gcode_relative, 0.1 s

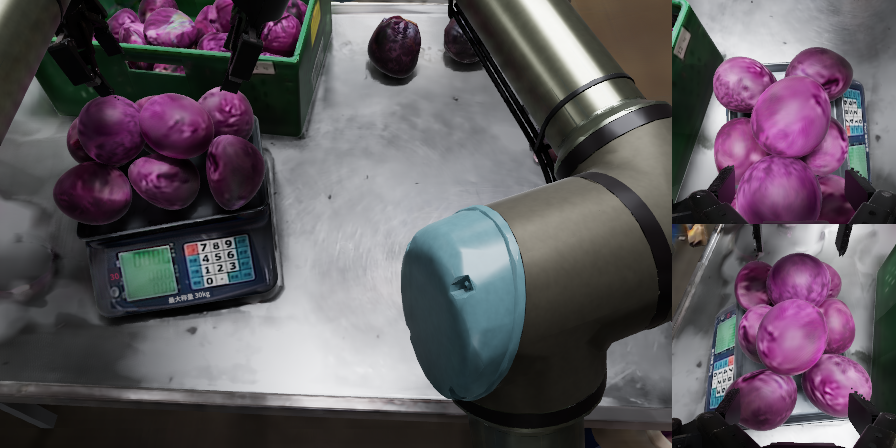R 596 221 356, -8 47 -88, 99 15 -1, 87. L 580 391 358, 3 -20 -98, -98 -18 0, 88. Camera -6 15 859, 55 6 -83, 6 -100 -3

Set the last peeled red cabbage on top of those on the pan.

T1 G91 G1 X0.6 Y-1.4 Z0.9 A0.0 B0.0 C0.0 S87.6
T2 G91 G1 X0.3 Y1.0 Z-0.3 A0.0 B0.0 C0.0 S87.3
